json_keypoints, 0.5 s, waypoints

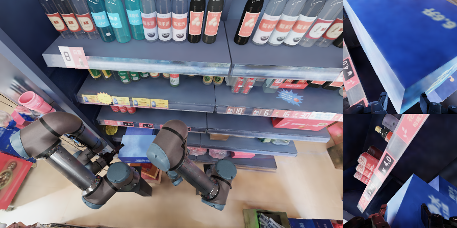R 231 136 -391, 82 56 -6, 27 -48 -84, 55. L 248 400 -391, 77 -51 -38, -6 54 -84, 54. Camera -196 -11 729, 55 1 -83, -2 -100 -2
{"right": {"points": [132.5, 68.6, -384.2, 221.4, 154.1, -359.9, 241.4, 118.2, -422.8]}, "left": {"points": [155.7, 460.8, -345.4, 246.1, 420.0, -422.5, 250.6, 379.9, -360.3]}}

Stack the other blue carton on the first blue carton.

{"right": {"points": [150.9, 71.3, -367.7, 240.9, 155.2, -342.9, 259.8, 120.9, -405.5]}, "left": {"points": [175.4, 458.1, -330.9, 266.7, 413.6, -404.8, 269.3, 375.4, -341.7]}}
